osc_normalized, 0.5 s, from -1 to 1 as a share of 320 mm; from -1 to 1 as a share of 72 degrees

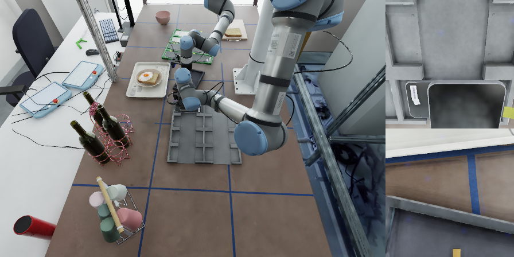R 456 27 18, 1 0 -100, -10 -99 0, 19. L 443 279 87, -1 -36 -93, 100 -1 0, 76. Camera 369 1127 995, 3 -58 -82, -100 -4 -1

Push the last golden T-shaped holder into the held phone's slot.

[-0.003, -0.010, 0.011, 0.000, 0.000, 0.000, 0.75, 0.000, 0.000, 0.000, 0.000, 0.000, 0.000, 0.18]
